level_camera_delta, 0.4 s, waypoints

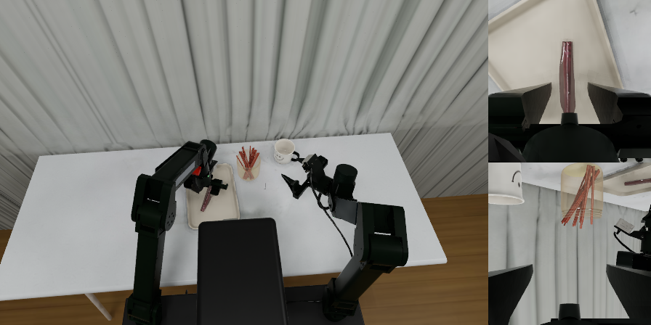R 155 842 532, -74 22 64, -66 -1 -75, 84. L -146 968 507, 0 100 -3, -96 1 27, 51. Camera 1011, 0 83 55, 100 1 0

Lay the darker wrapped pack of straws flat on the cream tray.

R500500500500500500501 L417432474501500500533
